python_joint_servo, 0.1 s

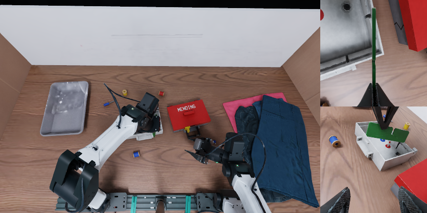R joints -1 55 19 -11 -58 -56, 220 -116 147, 40 83 -38, 91 -33 23, 47. L joints -32 98 73 -48 10 -28, 307 39 129, 16 -28 -95, -8 -96 27, 2. Camera 41 18 876, 45 -1 -89, 0 -100 1
right.servo_j([-0.026, 0.962, 0.340, -0.184, -1.013, -0.971])
right.gripper.move(0.047)
left.servo_j([-0.553, 1.711, 1.266, -0.838, 0.170, -0.493])
left.gripper.move(0.002)

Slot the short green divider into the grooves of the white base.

right.servo_j([-0.116, 0.965, 0.300, -0.143, -1.142, -0.791])
right.gripper.move(0.048)
left.servo_j([-0.594, 1.730, 1.250, -0.774, -0.087, -0.651])
left.gripper.move(0.000)
